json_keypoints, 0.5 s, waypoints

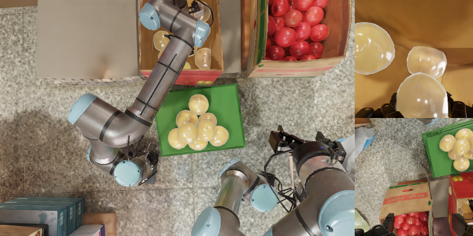R 261 -226 514, 46 -1 -89, 0 100 -1, 87. L 567 115 99, -40 -22 -89, -78 -43 46, 68. Camera 212 4 1205, 5 10 -99, 16 -98 -9
{"right": {"points": [206.7, -224.5, 620.3, 261.6, -279.3, 514.1, 261.4, -171.8, 513.0]}, "left": {"points": [615.2, 140.9, 205.6, 532.5, 96.0, 119.1, 601.1, 133.5, 78.8]}}

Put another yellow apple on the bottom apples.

{"right": {"points": [206.7, -224.5, 620.3, 261.6, -279.3, 514.1, 261.4, -171.7, 513.0]}, "left": {"points": [518.5, 137.0, 376.2, 488.9, 111.2, 260.3, 536.4, 118.9, 256.5]}}
